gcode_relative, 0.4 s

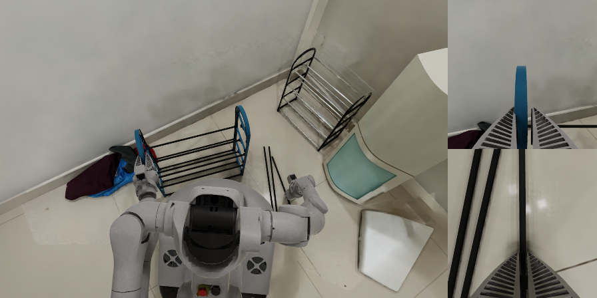R 369 -418 17, 11 4 -99, 32 -95 0, 8. L 331 360 539, 88 34 -34, 37 -93 0, 22. Camera -154 -24 1618, 46 2 -89, 8 -100 2

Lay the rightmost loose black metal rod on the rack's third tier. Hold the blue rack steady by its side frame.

T1 G91 G1 X0.5 Y0.4 Z6.4 A0.0 B0.0 C0.0 S0.0
T2 G91 G1 X0.3 Y-0.7 Z-0.2 A0.0 B0.0 C0.0 S0.0
